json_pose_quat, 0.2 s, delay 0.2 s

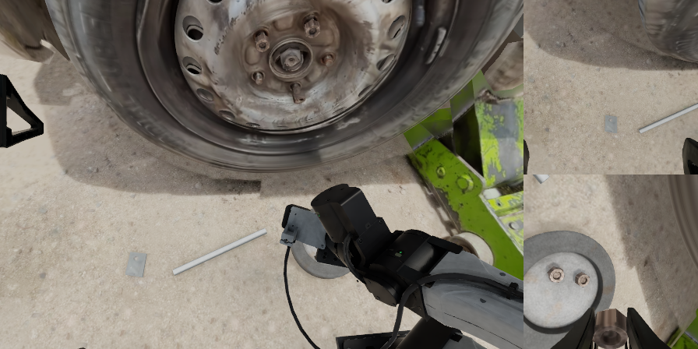R 236 -152 184, 58 2 -82, 79 -27 55, 21. L 275 289 454, 48 -2 -88, -2 -100 1, 98. Camera 55 7 699, 50 -7 -86, -8 -100 4
{"right": {"position": [0.236, -0.152, 0.184], "rotation": [0.175, 0.757, 0.580, 0.246], "gripper": 0.021}, "left": {"position": [0.275, 0.289, 0.454], "rotation": [0.009, 0.969, -0.010, 0.246], "gripper": 0.098}}

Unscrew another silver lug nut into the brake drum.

{"right": {"position": [0.207, -0.182, 0.081], "rotation": [0.031, 0.861, 0.497, 0.107], "gripper": 0.000}, "left": {"position": [0.275, 0.289, 0.455]}}
